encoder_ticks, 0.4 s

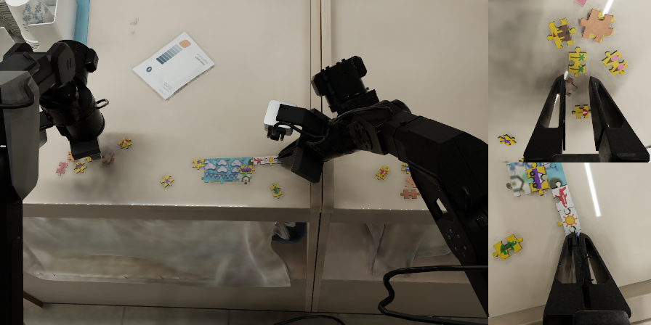R joints 30 159 -113 19 29 -42, 447 27 14, 13 63 -76, 98 -20 0, 0. L joints 1 154 -113 54 3 -109, 447 348 24, -2 6 -100, 94 34 0, 18. Camera 18 -7 862, 44 11 -89, 7 -99 -8
2390,3856,763,2259,2379,1575,0,2057,3797,759,2657,2084,803,18

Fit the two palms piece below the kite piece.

2390,3856,763,2259,2379,1575,0,2064,3797,769,2650,2087,812,17
